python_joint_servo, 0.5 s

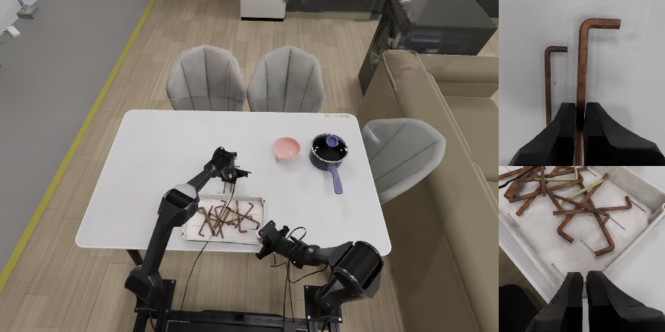R joints 46 86 -15 1 -21 -2, 203 -80 54, 48 50 -72, 72 -69 0, 2. L joints -26 140 -117 0 62 -25, 465 59 24, 15 -7 -99, -3 -100 7, 6. Camera -140 -42 1045, 56 2 -83, 4 -100 0
right.servo_j([0.805, 1.502, -0.266, 0.024, -0.363, -0.027])
right.gripper.move(0.002)
left.servo_j([-0.452, 2.437, -2.045, -0.002, 1.087, -0.444])
left.gripper.move(0.006)

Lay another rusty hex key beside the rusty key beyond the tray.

right.gripper.move(0.003)
left.servo_j([-0.450, 2.450, -2.033, -0.003, 1.061, -0.442])
left.gripper.move(0.000)
